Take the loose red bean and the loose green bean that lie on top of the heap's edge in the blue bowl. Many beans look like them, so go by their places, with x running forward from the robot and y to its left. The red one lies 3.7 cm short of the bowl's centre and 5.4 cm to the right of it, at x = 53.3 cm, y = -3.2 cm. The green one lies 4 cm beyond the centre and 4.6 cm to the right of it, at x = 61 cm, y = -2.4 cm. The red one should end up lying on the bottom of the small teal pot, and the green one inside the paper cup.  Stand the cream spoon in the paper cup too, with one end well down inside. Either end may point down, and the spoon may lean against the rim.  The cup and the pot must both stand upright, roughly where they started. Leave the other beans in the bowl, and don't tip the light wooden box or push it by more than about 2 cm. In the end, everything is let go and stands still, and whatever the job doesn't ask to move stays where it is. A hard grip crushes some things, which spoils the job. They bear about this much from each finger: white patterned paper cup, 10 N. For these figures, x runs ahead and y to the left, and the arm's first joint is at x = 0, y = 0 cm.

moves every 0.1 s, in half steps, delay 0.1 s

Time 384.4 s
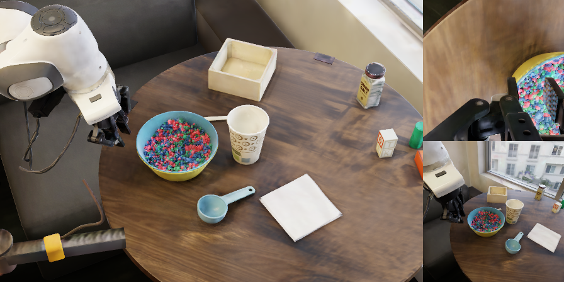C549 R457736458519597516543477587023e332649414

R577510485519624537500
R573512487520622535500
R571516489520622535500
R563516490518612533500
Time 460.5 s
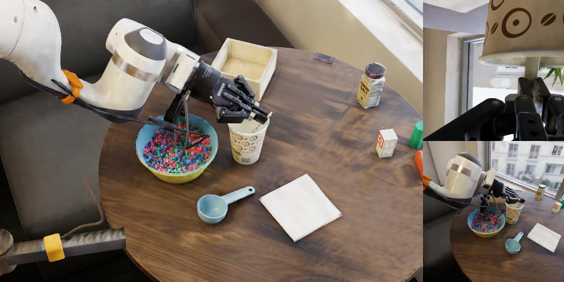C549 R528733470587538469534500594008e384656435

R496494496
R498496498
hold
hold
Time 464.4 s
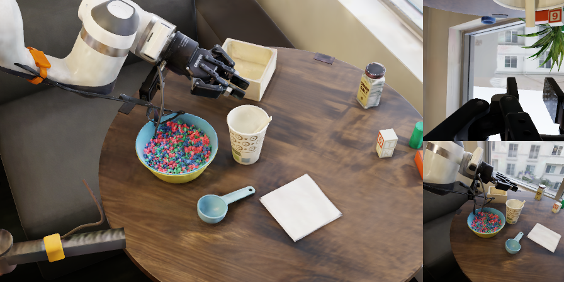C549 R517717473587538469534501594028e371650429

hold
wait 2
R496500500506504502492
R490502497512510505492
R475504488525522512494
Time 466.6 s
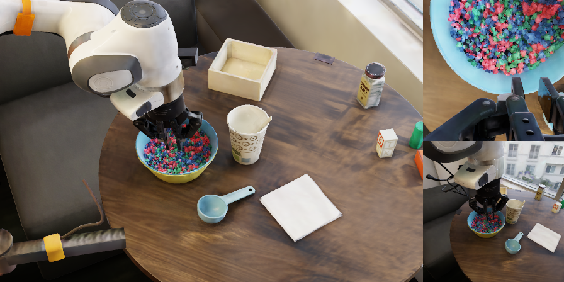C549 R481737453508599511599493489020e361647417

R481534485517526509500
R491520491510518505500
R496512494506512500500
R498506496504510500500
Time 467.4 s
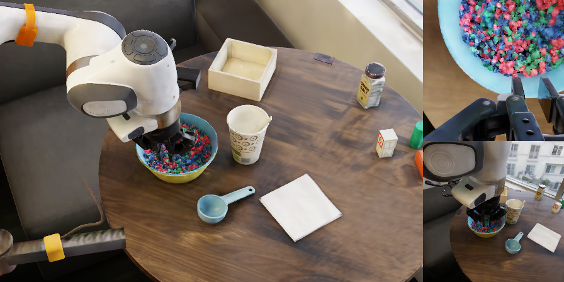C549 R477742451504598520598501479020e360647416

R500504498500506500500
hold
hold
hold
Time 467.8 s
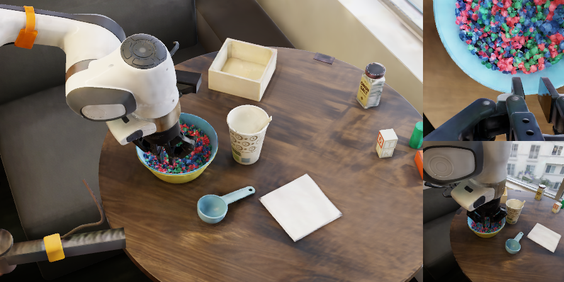C549 R478742450504598520597501476020e360647415

hold
hold
hold
hold
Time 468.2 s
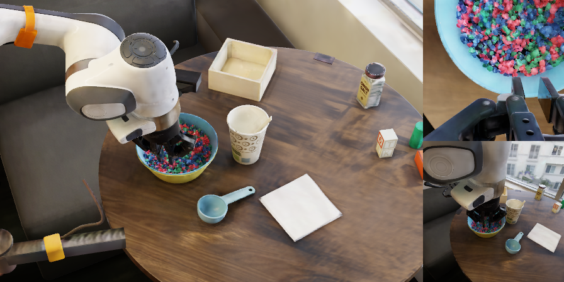C549 R477742451504598521597501476020e360647415

R502504500488498501480
R504508504476494502480
R505518514447488508483
R510528525425484515492
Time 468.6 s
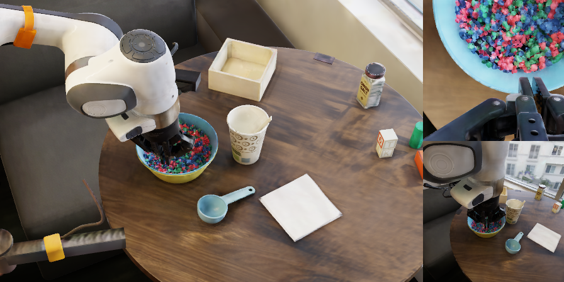C549 R477743450504599514597499477003e361647416

R516534531415484518500
R528540534415484518500
R533550522435490516500
R533556510453494513500
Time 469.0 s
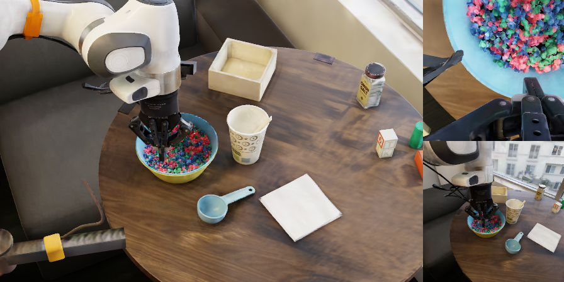C549 R475747455500597477599497487000e368649424

R530548498471498510500
R525534490483500507500
R517522491490502505500
R512516495494502504500
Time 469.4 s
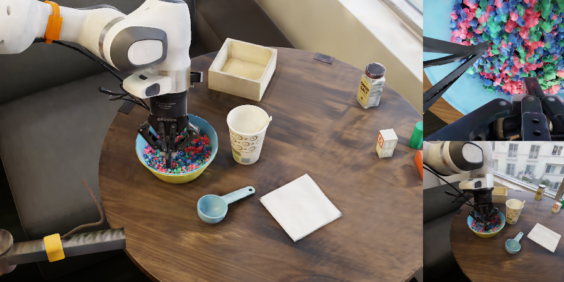C549 R478754456497593464599499489000e377652431

R512514495494502504500
R512516495494500504500
R512516495494500504500
R512512497
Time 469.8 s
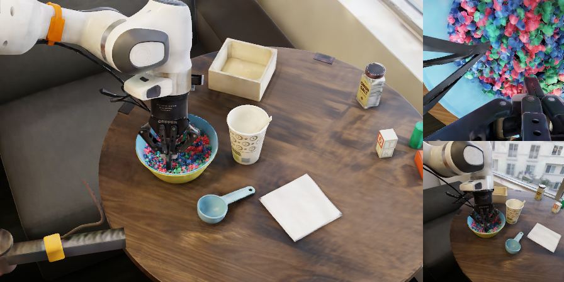C549 R478756456497593463599499488000e378653431

R512510497
R512508497
R512506499
R512506499
R512506499
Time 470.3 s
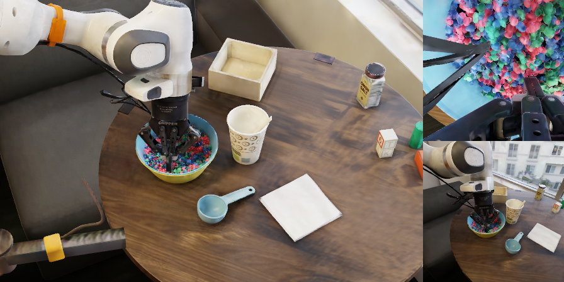C549 R478756455497592462599499488000e378653432

R508504499
R504504496
hold
hold
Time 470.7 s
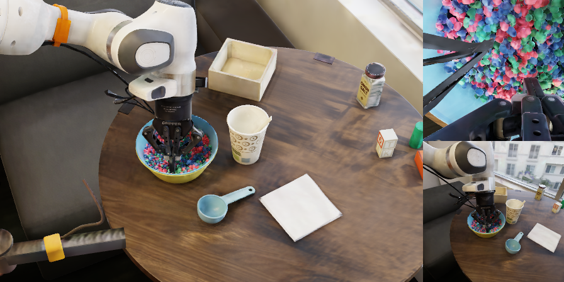C549 R479757456496592461599499488000e380654433

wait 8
R498500502506500500500
R498500506512500499500
R497502510518498499500
R499502516524498498500
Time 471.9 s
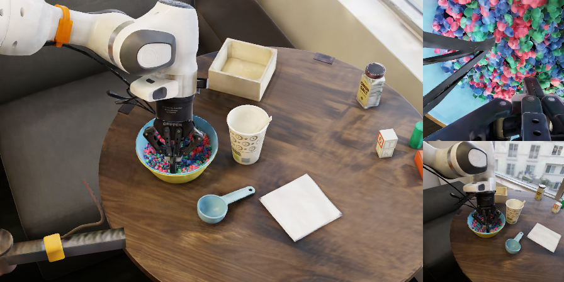C549 R480757455495592461599500488000e380654433

R497502516528498496500
R495504518528498496500
R491504515532498496500
R491504517534498496500
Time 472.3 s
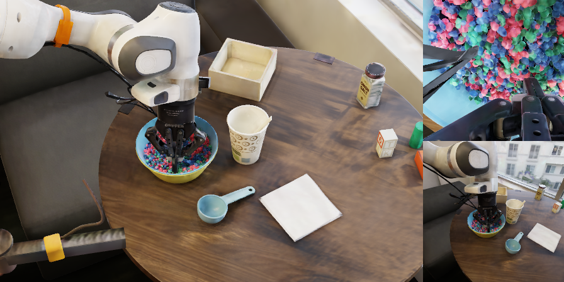C549 R481757456496595469599500487000e380653431

R489504515540498495500
R489502513545498493500
R489498511543498493500
R487496509541498493500
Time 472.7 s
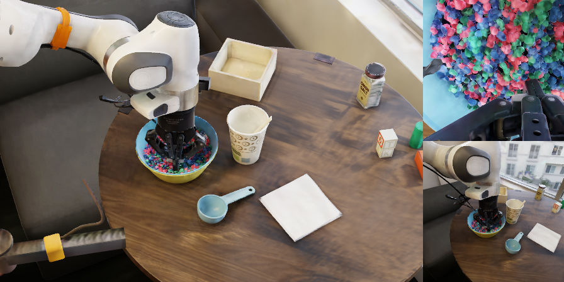C549 R481759457497599484599502488000e377652428

R487496509531498492500
R489494509521498493500
R489494509512498495500
R489494509510500497500
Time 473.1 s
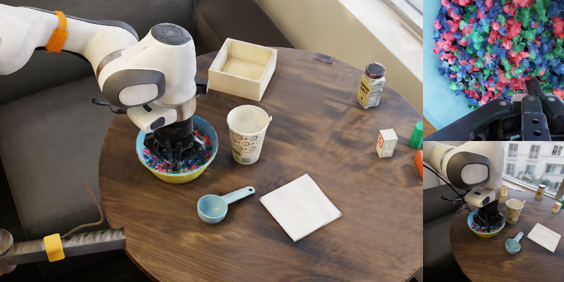C549 R481759457498600496599501488000e375651425

R491494509510500497500
R491494509510500497500
R491494507508500497500
R494494506
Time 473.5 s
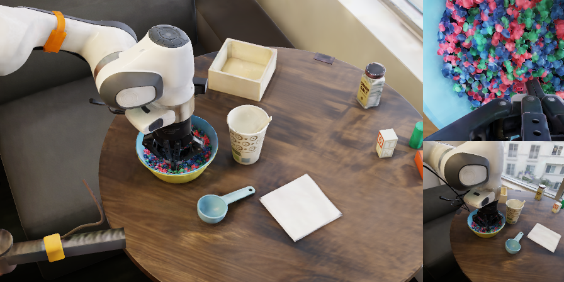C549 R480759458499600498599501488000e374651425

R498496506
R500498504
R502500504
hold
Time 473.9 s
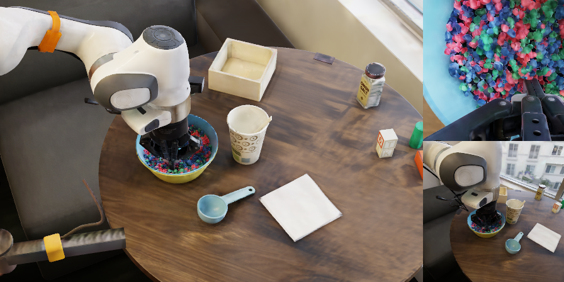C549 R479758458500600500599500488000e372650424

hold
hold
R504502500
R504502500
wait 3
R504502500
R504504500
R506506500
R506506500
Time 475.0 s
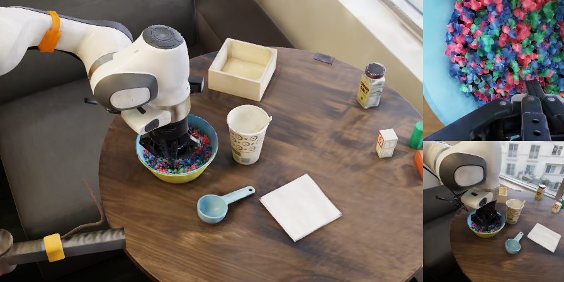C549 R479758458500600500599500488000e372650424

R506504500
R504502500
R504500500
R504500500
R504500500
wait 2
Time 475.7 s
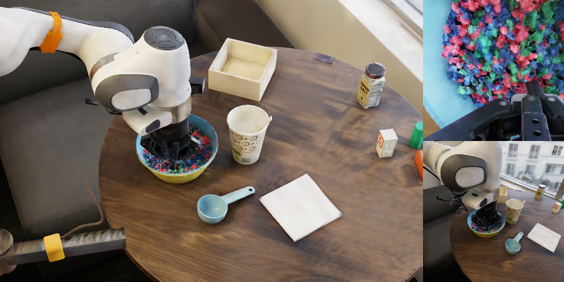C549 R480759458500600500599500488000e372650424

hold
hold
hold
hold
hold
R500502500
R500504500
R500506500
R500506500
R500504500
R500504500
R500504500
R500504500
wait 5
R498504500
R498504500
R498506500
R498506500
R498506500
R498506500
R498506500
R498504500
R498504500
R498504500
R498504498
R498504498
R498504498
R498504498
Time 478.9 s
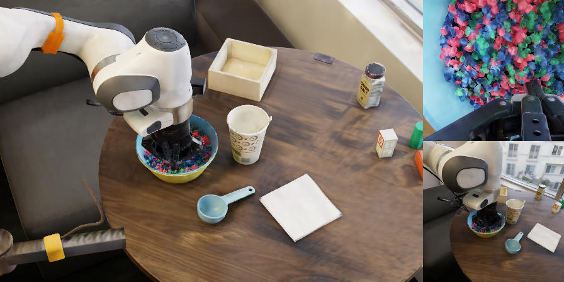C549 R480760459500600500599500488000e373650425

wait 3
R498506498
R498508498
R498510498
R498510498
R498510498
R498510498
R498510498
R498510498
R498510498
R498510498
R498510498
R498510498
R498510498
R498510498
R498510498
R498510498
R498510498
R498500498
R496492500
R496492500
R496492500
R496492500498498500514
R496492500498498500506
R496492498
R494496498498498502495
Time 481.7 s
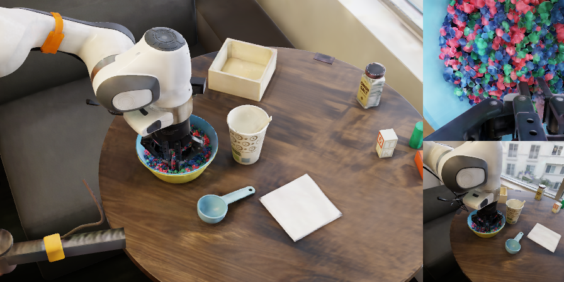C549 R480759459500600501599500488008e373650425

R494496498
R494496498
R494496498
R494494498
R494496498
R494496498
R494496498
R494494498500500502506
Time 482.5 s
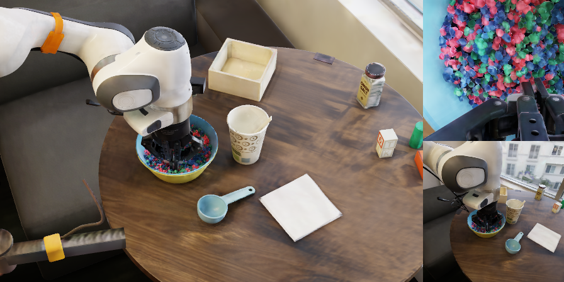C549 R480759459500600500599500488006e373650425

R496494498500500500506
R498496498
R500496498
R500496498
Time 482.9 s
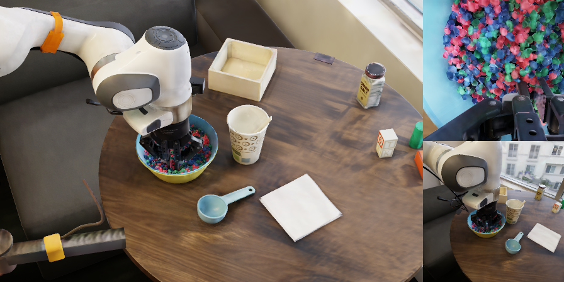C549 R480759459499600500599500489012e373650425

R500496498
R500496498
R500496498
R500496498
hold
R500498498500500500506
R502498500500500500506
hold
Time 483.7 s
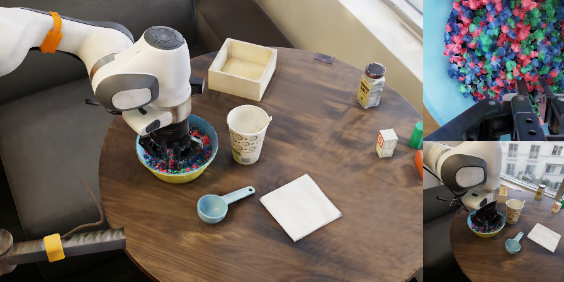C549 R479759458500600500599500489016e373650424

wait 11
R502502500
R502506500
R500508500
R500510500
R500514498
R500516498
R500516498
R500516498
R502514498
R502514498
R502514498
R502512500
R502512500
R502510500
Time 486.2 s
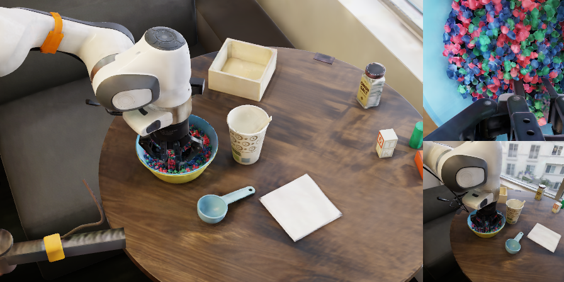C549 R479759458499600500599500489018e373650425

R502510500
R500508500
R500508500
R500508500
R500508500
R500508500
R500508500
R500508500
R500508500
R500508500
R500508500
R500502500
R500498500
R500498496
R500498494
R501498492
R499498490
R499498488
R499498486
R499498486
R497498488
R497498488
R497498490
R497498490
R497498490
R495498490
R495498492
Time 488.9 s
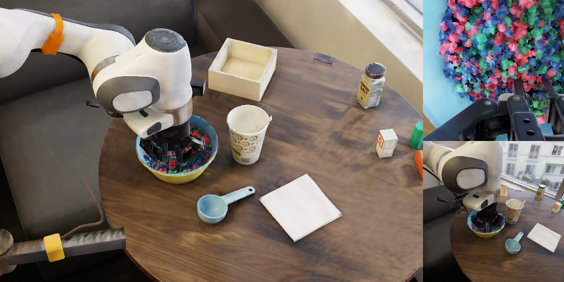C549 R480760457500600500599500489018e373650424

R495498492
R495498492
R494498494
R494498494
R494500494
R494500494
R494500494
R494500494
R494500494
R494500494500500500481
R494500494500500500481
R494500494500500500484
R492502495500500500492
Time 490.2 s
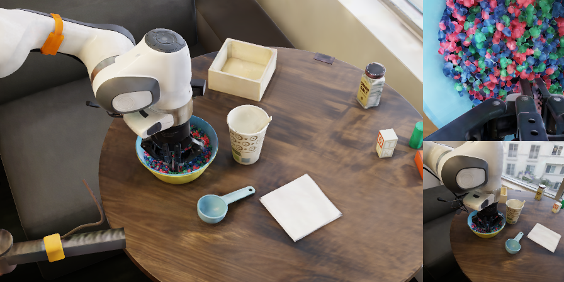C549 R480759457500600500599500489007e373650424

R492502495500500500492
R492500495500500500492
R492500495
R492500497
R492500497
R492500497
R492500497
R492500497
R492500497
R492500497
R492500497
R492500497
R492500497
R492500497
R492500497
R492500497
R492500497
R492500497
R492500497
R494496498
R494494500
R496492500
R496488502
R496480502
R496472502
R496462502
R496452502
R496448502
R496444504
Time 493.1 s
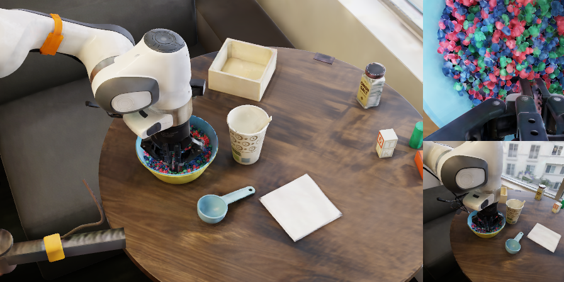C549 R480759457501600500599499489007e372650424

R496448504
R498456504
R498462504
R497466508
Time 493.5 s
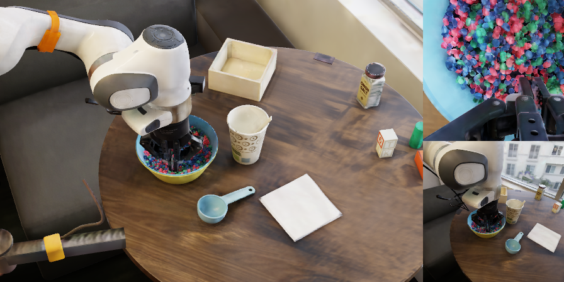C549 R480756456501600500599499488007e371650423

R497466510
R497466510
R499470512
R497478510
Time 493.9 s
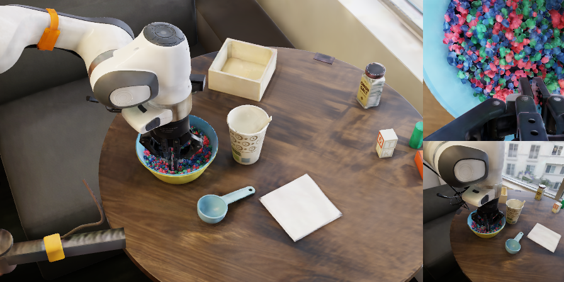C549 R480754456500600500599500488007e371650423

R497490510
R498500506
R500504502
R500506500
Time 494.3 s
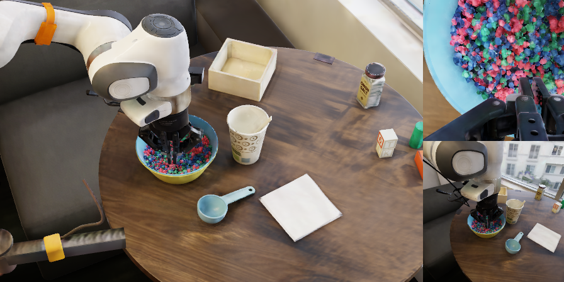C549 R480751457500600500599500490007e370649423

R502506498
R502506498
R502506498
R502506498
R502506498
R502504500
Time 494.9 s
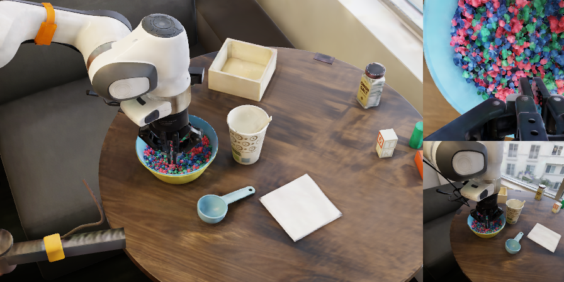C549 R480751457500600500599500489007e370649423

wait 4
R502490500
R502482500
R502458500500498500492
R502436500
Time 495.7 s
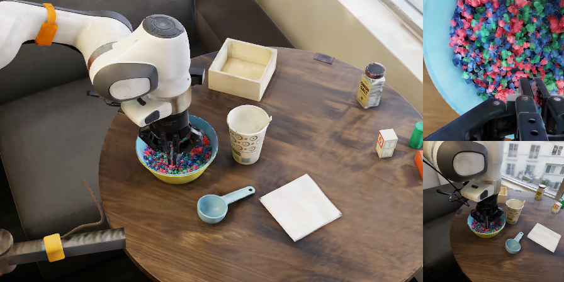C549 R480752457500600500599500489007e370649423

R507424488500494500492
R511422479500492500492
R525440456502490502492
R540460437502488502492
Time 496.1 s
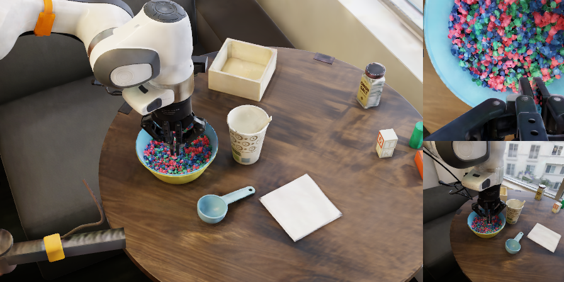C549 R482743456501600499599499489007e369649422

R558478416502488502492
R570492409502486504492
R574504413502486504492
R573510423502486504492
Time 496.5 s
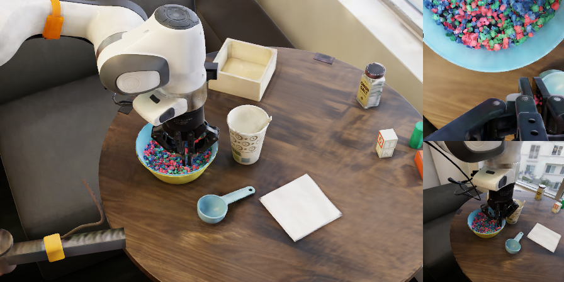C549 R489739443502600498600498493007e372650421

R562528446504486504492
R549542463506486504492
R533550484506488504492
R526552496506488502492
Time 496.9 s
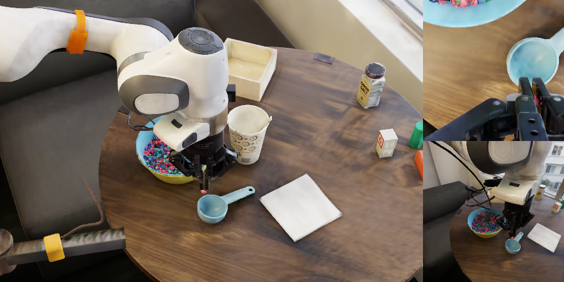C549 R497743433500600497600500497007e379652422

R520540503506490500492
R516528507506492498492
R512512507508494499492
R510504507508494499492
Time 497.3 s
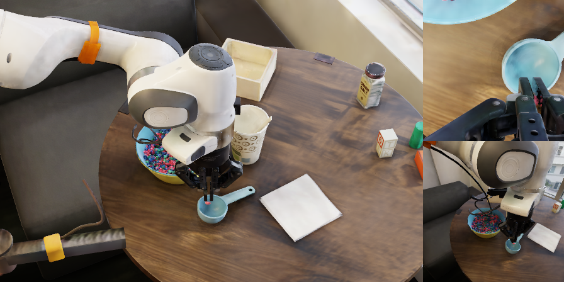C549 R498750432499600496600501499007e383654423

R508498507508494497492
R508498507508494497492
R508498507508494497492
R506498506506494498492
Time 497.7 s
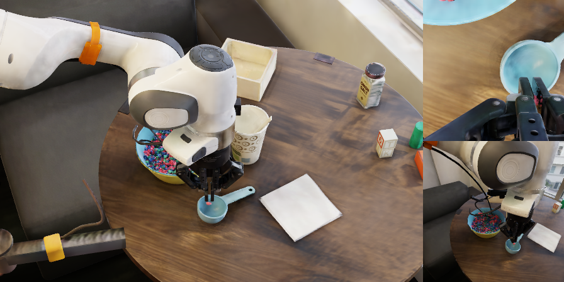C549 R499750432499600497600501500007e383654424

R504500502506496498492
hold
hold
hold
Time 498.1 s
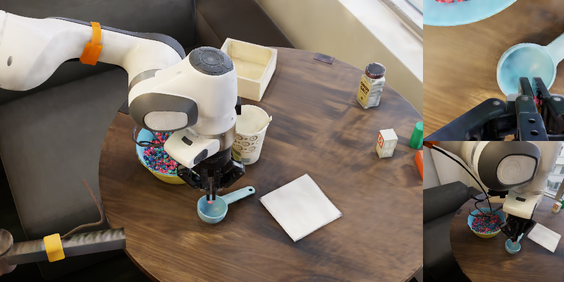C549 R500750433500600500600500502007e383654423

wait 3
R500512502
R500522504
R500544506
R501562508
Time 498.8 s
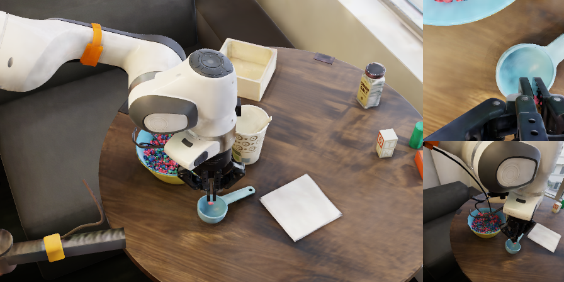C549 R500751433500600500600500502007e384654423

R501564510
R501558510
R499542510
R499526508
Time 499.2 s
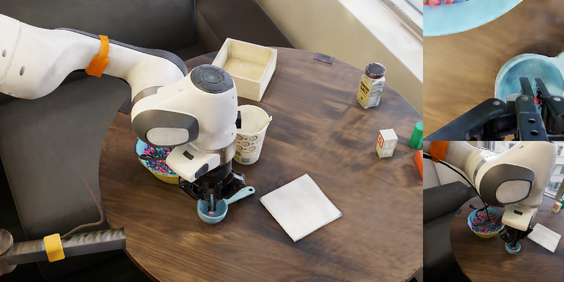C549 R500760433500600500600500501007e386655424

R499512508
R499504508
R499500508500500500514
R497500508500500500507
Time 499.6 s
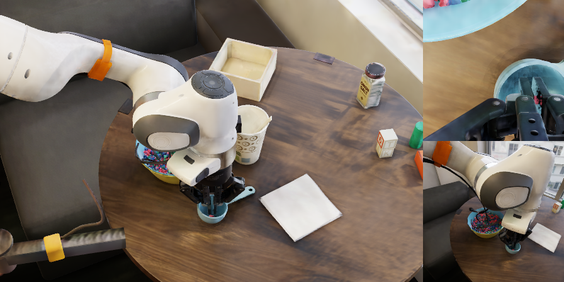C549 R500762433500600500600500501007e387656425

R497500508500500500506
R498500506
R498500504
hold
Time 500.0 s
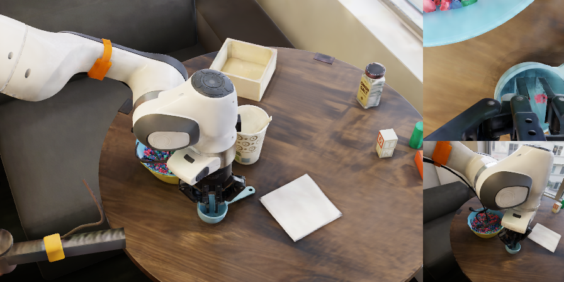C549 R500762434500600500600500502014e387656425

hold
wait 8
R500488500
R500478500
R500446498
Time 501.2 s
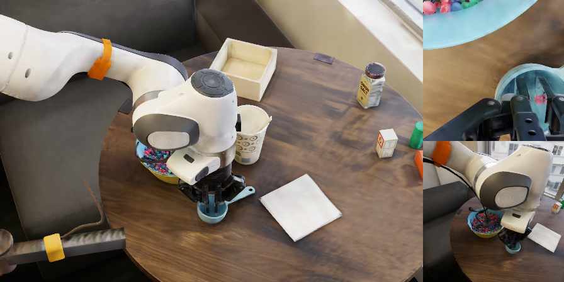C549 R500762434500600500600500501014e387656425

R500416498
R497392492498500502540
R495380486498498504540
R496392478496498504540
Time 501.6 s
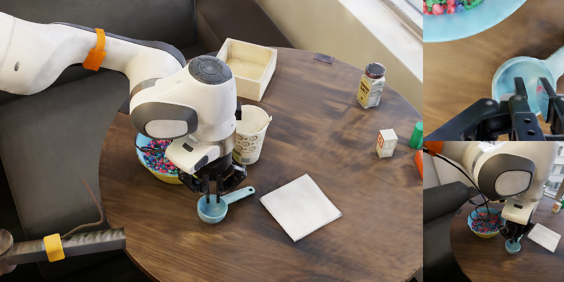C549 R500753435502600502600498501021e384654424

R496408472496498504540
R498436470494500504540
R498456472494500506540
R500476476494498506535
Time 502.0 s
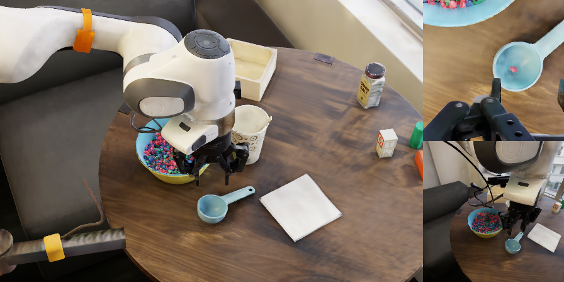C549 R500740434502600502600498501056e380653422

R499486480494498506526
R499492482494498506517
R499492482494498506508
R499492482494498506500
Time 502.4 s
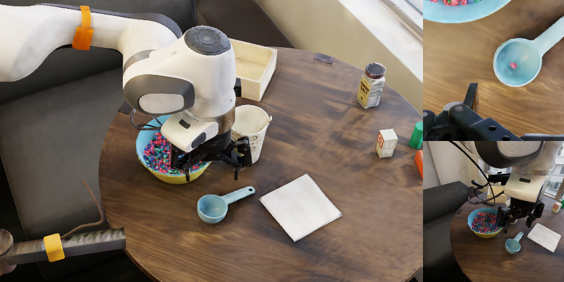C549 R500738433502600502600498501087e380653422

R499492482494498506500
R503494484
R505498488
R506502494
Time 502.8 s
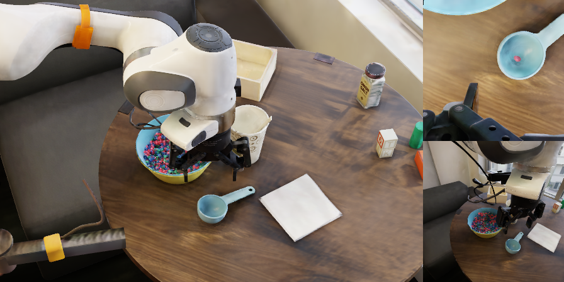C549 R499737432500600500600500501087e380653422

R506504498
R504504500
hold
hold
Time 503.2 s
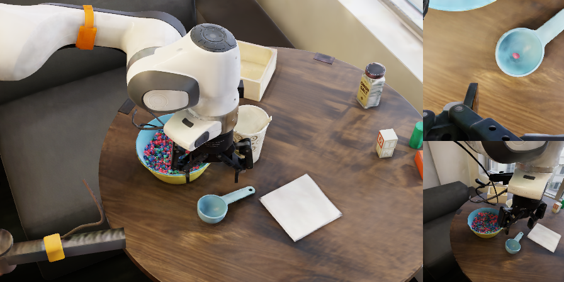C549 R500737431499600499600501501087e381653422

hold
hold
hold
hold
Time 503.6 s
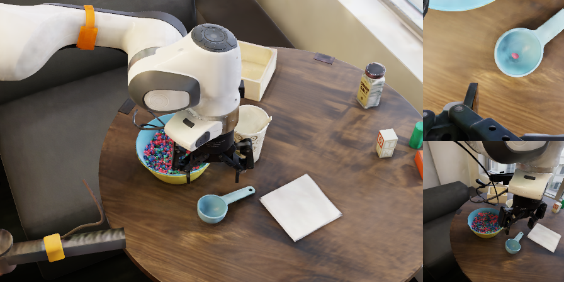C549 R500738431499600499600501501087e382653422

hold
hold
hold
hold
